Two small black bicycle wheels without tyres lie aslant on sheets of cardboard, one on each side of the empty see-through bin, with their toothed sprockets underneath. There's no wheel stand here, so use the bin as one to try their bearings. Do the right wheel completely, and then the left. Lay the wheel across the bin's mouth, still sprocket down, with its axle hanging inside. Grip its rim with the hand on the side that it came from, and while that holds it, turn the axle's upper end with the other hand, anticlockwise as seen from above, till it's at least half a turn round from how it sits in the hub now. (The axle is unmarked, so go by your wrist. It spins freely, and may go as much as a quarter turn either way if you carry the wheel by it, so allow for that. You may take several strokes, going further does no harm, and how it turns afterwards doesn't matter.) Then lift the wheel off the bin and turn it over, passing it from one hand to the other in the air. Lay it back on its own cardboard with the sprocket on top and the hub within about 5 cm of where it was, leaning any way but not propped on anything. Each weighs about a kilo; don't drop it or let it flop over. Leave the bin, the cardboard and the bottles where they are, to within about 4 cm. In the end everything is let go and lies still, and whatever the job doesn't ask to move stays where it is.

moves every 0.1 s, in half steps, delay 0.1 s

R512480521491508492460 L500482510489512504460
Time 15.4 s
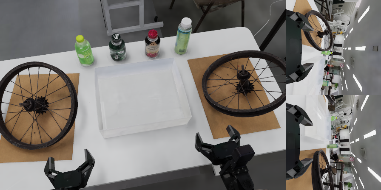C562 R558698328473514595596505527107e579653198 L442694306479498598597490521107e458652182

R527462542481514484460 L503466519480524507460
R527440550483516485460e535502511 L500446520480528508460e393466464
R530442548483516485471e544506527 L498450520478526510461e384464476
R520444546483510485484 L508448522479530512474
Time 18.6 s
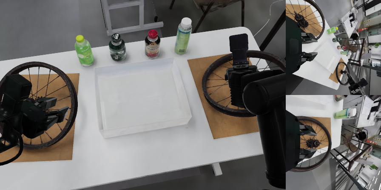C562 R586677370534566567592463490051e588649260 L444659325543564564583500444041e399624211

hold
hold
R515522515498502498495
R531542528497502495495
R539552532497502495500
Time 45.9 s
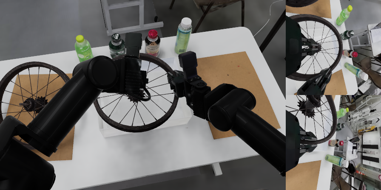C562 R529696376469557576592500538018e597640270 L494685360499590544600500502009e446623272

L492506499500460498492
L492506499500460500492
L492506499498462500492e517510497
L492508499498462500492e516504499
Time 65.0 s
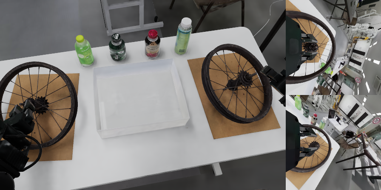C562 R602668360493560579579552467041e637625236 L400690341481543588590471534032e402628215

L500504512500500498493
L501500506500500498472
L502500502500498500475
L502500500500498500486
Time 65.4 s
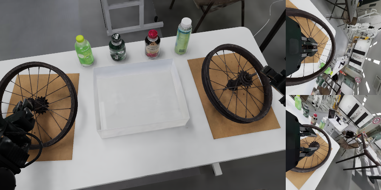C562 R602668360493560579579552467041e637625236 L400691343480543588589471534009e403629217

L504500501500500498492
L504500501500500498492
L504498501500500500492
L504478501
L504456501
L510424502495514507492
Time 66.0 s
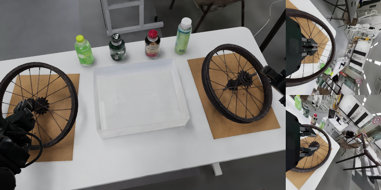C562 R602668360493560579579552467041e637625236 L401690341481546587589471535009e401625216

L511392508490526512492
L505368515489528516492
L505362519490528519492
L502402521500516512492
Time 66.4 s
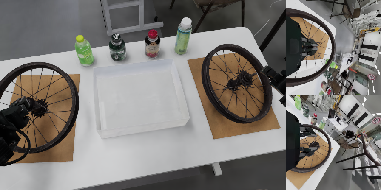C562 R602668360493560579579552467041e637625236 L405675339493558581597484520009e394613215

L496440522509504504492
L495470515508500501492
L498476512
L498476512
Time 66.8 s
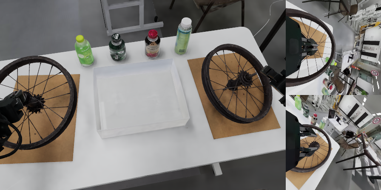C562 R602668360493560579579552467041e637625236 L405670340494557582597485517009e392608216

L498476512
L496478511
L496484509
L499492504
L500496502
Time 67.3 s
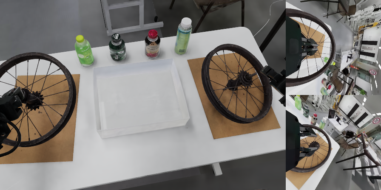C562 R602668360493560579579552467041e637625236 L405668342493555583597485517009e392608216

hold
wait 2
R492500499498498498500 L530494502495504503492
R482498497497496495500 L558488503493510505492
R474496497495496495500 L580482507493514505492
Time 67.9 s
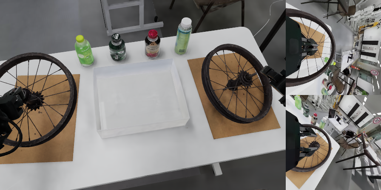C562 R601668360493561579580551467041e637625237 L410666342495557582598488515009e392609218

R474496497495496495500 L578484507491512506492
R472496497494494497500 L576486506491512506492
R472498497494494497500 L578484507493514505492
R474496497495496495500 L580484507493514505492
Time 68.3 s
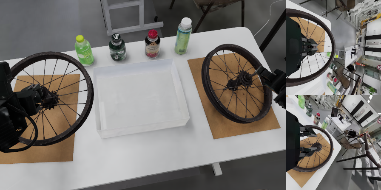C562 R597668359494565576582546467041e636625239 L424663343498562578600494507009e394611223

R472496497495496495500 L580488507491512504492
R472496497494496497500 L580486507493512505492
R472498497494496497500 L581488511493510505492
R472498497496494497500 L581492513493508503492
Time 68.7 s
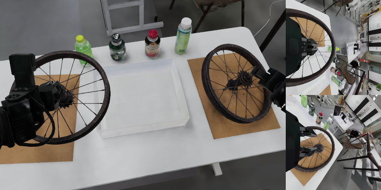C562 R593667359495568573585541467041e635625242 L438661344500566575600499501009e398615231

R471498494494494497500 L583496514496510501492
R472498495494496497500 L577500514495508503492
R470494496496496497500 L574504516495506503492
R472496497495496495500 L578504519496504501492e548534550
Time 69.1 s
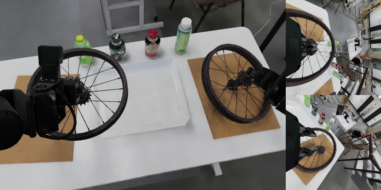C562 R588666358495571571587538468041e634626245 L453659348502568573600501496009e404620240

R480498498 L551504510e533524529
R480498498496496499500 L551506510498504500492
R476500496494496497500 L558506515498504502492
R472496497494496497500 L578508517496506501492
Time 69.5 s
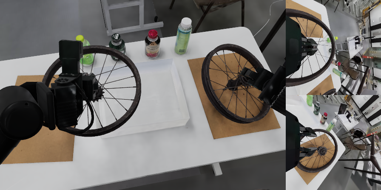C562 R585666357496573568589534468041e633627247 L463659351503569573600502495009e411624247

R472496497494496497500 L583514515496506501492
R472496497496494497500 L578518517
R470498496494494497500 L576522516
R472498495495496495500 L574528516
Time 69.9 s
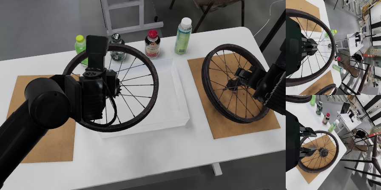C562 R580666356497576565591530470041e631628250 L478662355504569572600502493009e421627255

R472496497495496495500 L575530514
R472496497494496497500 L575534514
R472496497494496497500 L575536514
R472498497495496495500 L573538512
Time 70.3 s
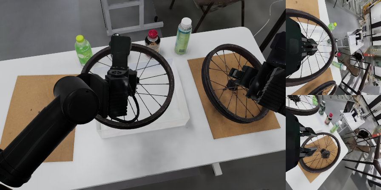C562 R575665355499578562592525470041e628629254 L491667359504569572600502494009e432630260

R472498497494494497500 L570536509
R470496496494494497500 L568540509
R470496496493496495500 L566546508
R472498497494496497500 L548538503
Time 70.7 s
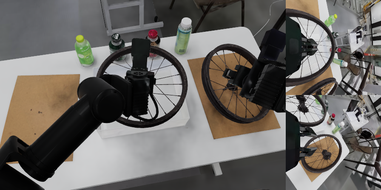C562 R570664354500581558594520472041e625629258 L503674363504569572600501494009e441632263

R472496497494494497500 L527536495
R469498494493494495500 L509540496
R462496495493494493500 L505542493
R460496495493494495500e485486534 L508538487495502503492
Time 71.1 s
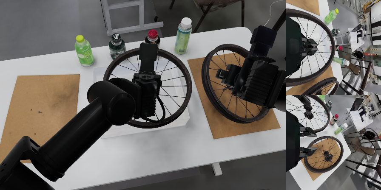C562 R565664353502584555596515474041e622630262 L505680363504569572600501493009e444633264

R460494497493494495500e489480537 L510526490
R466494496492494490500 L510520492e499494504
R462494495491494492500 L509518494e497492506
R460494497493494495500 L505514495
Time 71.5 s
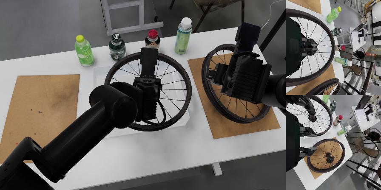C562 R558663351505587550597508477041e618627269 L506683363504570571600501493009e445633264

R462494497493494495500e487476536 L501512494497502504540
R462496495491492494500e500452543 L501512492497502504540
R468492496494492491500 L499494473497502504534
R468492498494494491500 L494478456497504504514
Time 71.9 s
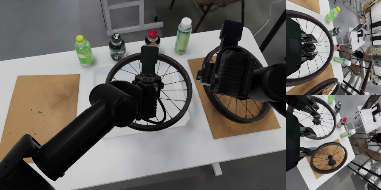C562 R551662350506589545598503481041e615622276 L505680363503569573600502494046e443632264

R455502504497504495500e477452547 L477484459498506502509
R443508512501512496500 L457502468500504502506
R435514508500510498500 L449522480500504502500
R435514508500510498500 L451536489500504500500
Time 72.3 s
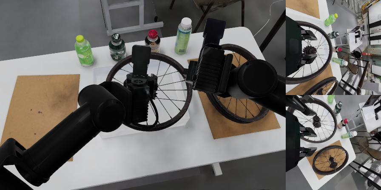C562 R540664351511590543597501475041e608615285 L498674360506566575600500492055e435632261

R441514509500512498500e446472541 L450540493502504502500
R441512509500512498500 L453542489
R447510510500510498500 L457542488499504504500
R448512507500510500500 L461542491500504502500
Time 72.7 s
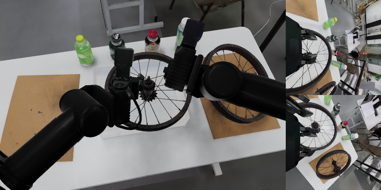C562 R529666353515590541594500466041e597612291 L488676363507562578600500491055e428631257

R452512507500510500500 L464546487498504502500
R452512505498510500500e443484520 L463544489
R456510506500510498500e446480518 L464546487495502503500
R460506509502508498500 L467542490497502504500
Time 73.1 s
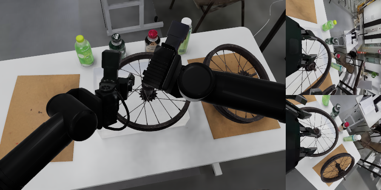C562 R519669354518590540591500458041e586611294 L481678364510559580599499489055e424631254

R462508505500506500500 L470546486497502504500
R464510506500508500500 L472544487
R467510504500508500500e453478510 L474544485495502503500
R469510502500506498500e455470510 L476540487495502503500
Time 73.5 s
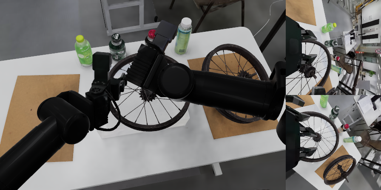C562 R512671355520591538588501452041e577609296 L475680365510556582599499488055e421630252

R476500510503504496500 L479544484493502503500
R476502508500504498500 L483540485493502503500
R487504504 L491538484493502503500
R487504502500502500500e481478505 L493536484493502503500
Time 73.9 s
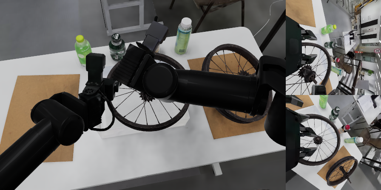C562 R508671356522590538587500450041e570606297 L472681366511555582599498488055e420630251

R487504502e477472506 L491538482493502503500
R491496506502502498500 L491538482493500505500
R491500506 L493538482493500505500
R487504504500504500500 L493536484493502503500
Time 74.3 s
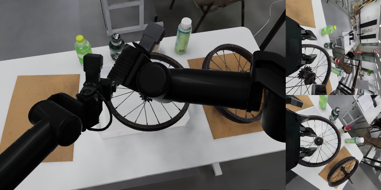C562 R506672357523590537585500448041e566603297 L470682366511555583599499488055e419630250

R486504501e475482501 L497536483493502503500
R488504500e477480502 L497536481493500503500
R497496506 L502536480491502502500
L502534480491502502500
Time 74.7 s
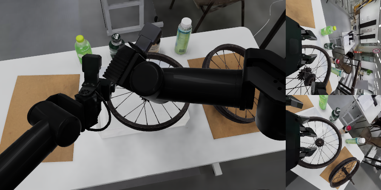C562 R504673357523590537585500447041e563601297 L470682366511555583599499487055e419630250

L501532482493502503500
L501532484493500503500
L500524488493500503500
L503514493
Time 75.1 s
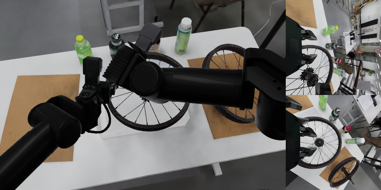C562 R504673357523590537585500447041e563601297 L469686365511557581599500487055e419630250

L503506496
hold
hold
hold
R506518509500502498490 L499516506500500500481
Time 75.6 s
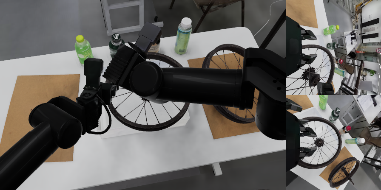C562 R504673357523590537585500447041e563601297 L470686364511558581599500487055e420631250

R511532516500502498490 L498526510500500500481
R514538513500502500493 L499528508500500500488
R509524506 L499516504
R507520503 L499514504
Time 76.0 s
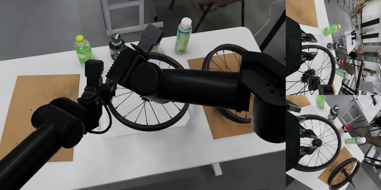C562 R505678360524590537584500446031e562603297 L469691366511558581599499487037e422632251

R507520505 L499512506
R507520505e492498499 L501514504
R505516505e490496498 L501510504
R506510509 L501510504
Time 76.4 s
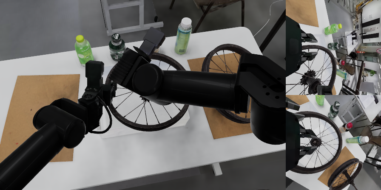C562 R506682361523590537584500446031e561604296 L469693367511558581599499487037e423632251

R505512507 L499510504
R506516503 L499510504
R504514501 L499508504
R502508498498500498469 L500504502502502502463
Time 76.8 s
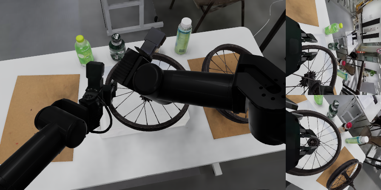C562 R508684362524590538584501446031e560604296 L469695368511558581599499487037e424633252

R500504498498500498469 L500500500502502502463
R500502498500500500481 L500498500500500500476
R500502498500500500492 L500498500500500500484
R500502498500500500492 L500498500500500500484
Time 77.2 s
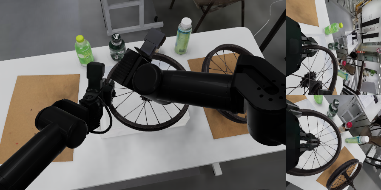C562 R507684362524590537584500446009e561604296 L469695368511557581599500487017e424633252

R500502498500500500492 L500498500500500500484
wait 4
R500504498498484500492
R500506498498466500492
R502506498498460500492
R502506498498462500492
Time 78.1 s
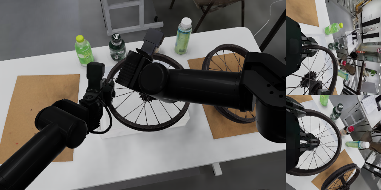C562 R507684362517590541593500463009e566603297 L469696367511558581599500487017e424633252

R502508498500462500492
R502508498500460500492e538498503
R502508498498462500492e534500502
R502508498498464500492
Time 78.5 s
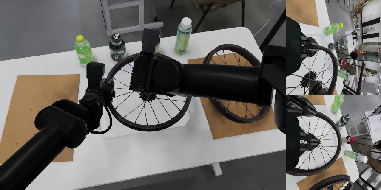C562 R507684362504590544600500491009e573600299 L469696367511558581599500487017e424633252

R502508498498462500492
R502506498500462500492
R504506499500462500492
R504506499500462500492
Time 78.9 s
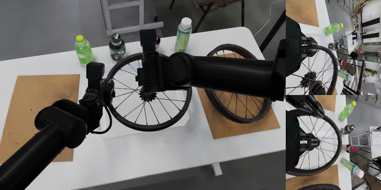C562 R506684363491590543598500519009e577597299 L469696367511558581599500487017e424633252

R505506497498462498492e512494500
R505506497498462498491e508496500
R503506496498464500492
R505506497498464500492
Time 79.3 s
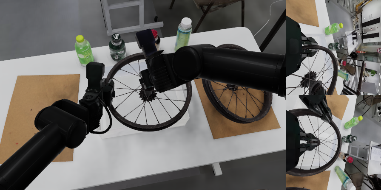C562 R506684362480590539589500546009e579594300 L469696367511558581599500487017e424633252

R505506497498464498492
R505506497498464498492
R505506497500462498491
R505506497500462498492
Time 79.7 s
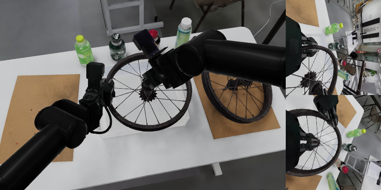C562 R506684362469589532572500569009e578591300 L469696367511558581599500487017e424633252

R505506497498464498492
R505506497498464498492e496502499
R505506497501462496491e498504500
R505506497498464498492
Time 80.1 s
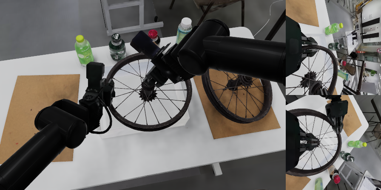C562 R506684362462590523550500586009e578589300 L469695367511558581599500487017e424633252

R505506497498464498492
R505506497500464498492
R505506497500462498492
R505506497500462498492
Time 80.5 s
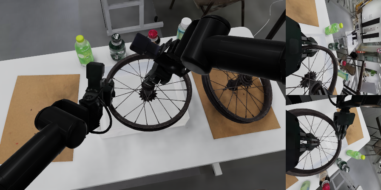C562 R505684362457589511524500597009e576589300 L469695367511558581599500487017e424633252

R505506497500464498492
R505508497501462496492
R504508499501462496492e486530497
R504508499500462498492e485536495
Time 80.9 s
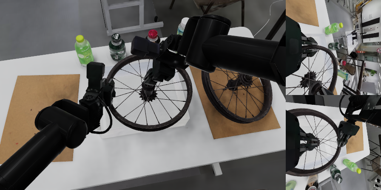C562 R506684361457590499495499600009e573592300 L469695367511558581599500487017e424633252

R500506498498466500491
R502506498500464498492
R502506500500480498522
R502508500500496500522
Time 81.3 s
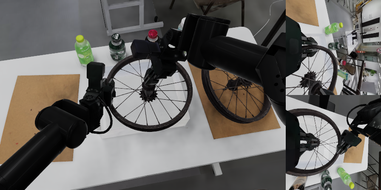C562 R506685361458590488473500596012e569597299 L469695367511558581599500487017e424633252

R500504500500500500517
R501496504502500498505
R501494504
R501494504
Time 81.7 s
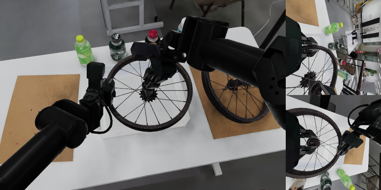C562 R506686360458590488473500596030e569598299 L469695367511558581599500487017e424633252

R501498504
R501494504500516500500
R498488502500532500500
R496484499500536502500
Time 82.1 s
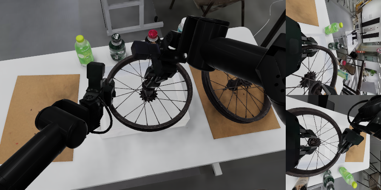C562 R507686361458590494486500599030e571596299 L469695367511558581599500487017e424633252

R494484499500536502500e538484503
R496490497500536500500e533496500
R491492494499536504500
R491496492497536504500
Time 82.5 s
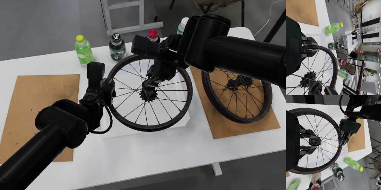C562 R507684362457590507513499599030e577593300 L469695367511558581599500487017e424633252

R495498495498536502500
R494496497500536502500
R494496497500536502500
R497498495498536502500
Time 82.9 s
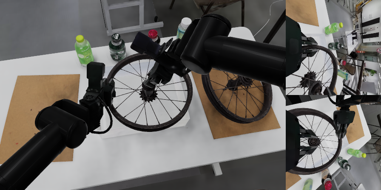C562 R507684362461590519541499591030e580594300 L469695367511558581599500487017e424633252

R495498495498536502500
R496498497500536502500
R495498495500536502500
R497500495498536502500e503538493
